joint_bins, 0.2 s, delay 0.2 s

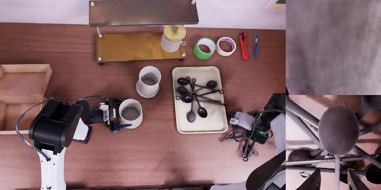R joints -38 106 67 -50 16 -98, 236 -484 58, -14 -23 -96, 87 -50 0, 33. L joints -13 138 38 89 73 10, 314 17 51, 9 -100 -4, -100 -9 0, 84. Camera 150 2 864, 29 -5 -96, -1 -100 5

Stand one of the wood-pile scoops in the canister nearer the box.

128 130 126 133 128 128 87 128 128 128 128 128 128 191
